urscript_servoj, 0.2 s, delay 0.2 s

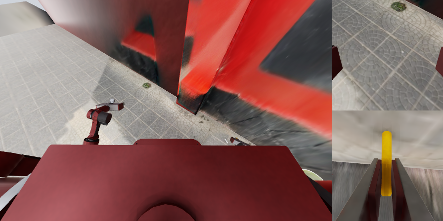R joints 102 -62 -99 -28 -120 -2 -17, 377 -753 57, 61 -33 -72, 48 88 0, 9. L joints -86 -88 108 -125 14 75 -17, 566 423 449, 74 2 -67, 2 -100 0, 92. Torso joints 195. Base. Camera 96 -1 1086, 53 1 -84, 1 -100 -1
servoj([1.7857, -1.0771, -1.7266, -0.4855, -2.0996, -0.0417, -0.3047]) # right
rq_move(231) # right
servoj([-1.5016, -1.5327, 1.8782, -2.1804, 0.2443, 1.3017, -0.3046]) # left
rq_move(1) # left
set_torso([0.195])
set_base([0.000, 0.000, 0.0000])

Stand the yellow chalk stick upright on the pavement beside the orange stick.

servoj([1.7867, -1.0758, -1.7299, -0.4844, -2.0988, -0.0406, -0.3018]) # right
rq_move(151) # right
set_base([0.000, 0.000, -0.0002])
